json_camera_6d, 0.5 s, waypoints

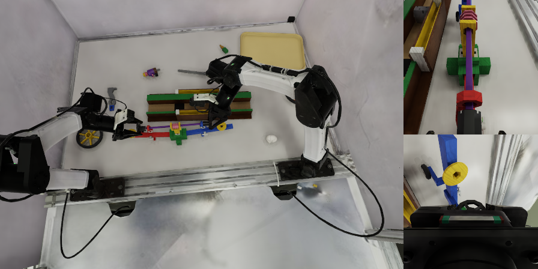R 35 -45 838, -41 74 53, 3 59 -81, 46. L -235 -22 843, 88 13 46, 5 93 -37, 46. Camera 885, -2 -36 -93
{"right": {"position": [0.035, -0.045, 0.838], "rotation": [0.909, 0.317, 0.270, 0.034, 0.590, -0.807], "gripper": 0.046}, "left": {"position": [-0.235, -0.022, 0.843], "rotation": [0.480, -0.348, -0.805, 0.054, 0.928, -0.368], "gripper": 0.046}}

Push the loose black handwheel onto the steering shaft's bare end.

{"right": {"position": [0.029, -0.047, 0.837], "rotation": [0.894, 0.336, 0.297, 0.050, 0.584, -0.810], "gripper": 0.001}, "left": {"position": [-0.234, -0.020, 0.840], "rotation": [0.456, -0.365, -0.812, 0.056, 0.922, -0.383], "gripper": 0.035}}
